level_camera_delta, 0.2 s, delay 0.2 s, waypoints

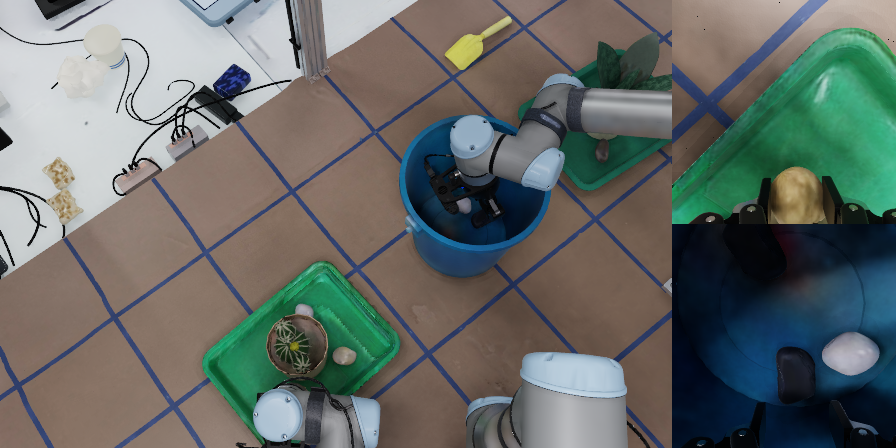R 260 1378 600, 22 97 0, -41 10 91, 48. L -134 1384 197, 1 98 21, -100 0 6, 38. Camera 1454, -4 93 38, 100 4 0

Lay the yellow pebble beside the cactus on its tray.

R500509499500499500499 L495511503500500500462
